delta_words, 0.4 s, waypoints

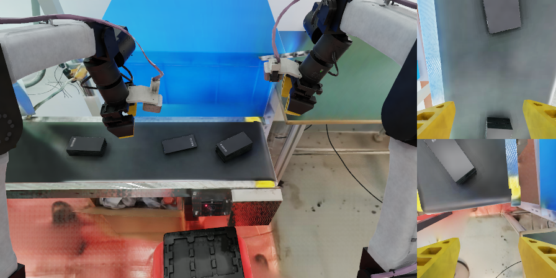R 210 446 481, -31 95 1, 7 2 100, 59. L -185 494 444, 15 99 -1, 10 -3 -99, 68. Camera 577, 2 78 62, 100 -3 0

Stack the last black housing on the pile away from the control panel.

R right 0 tipaway 0 close 1 L right 117 up 2 near 11 tipaway 3 ccw 11 tipleft 4 open 1
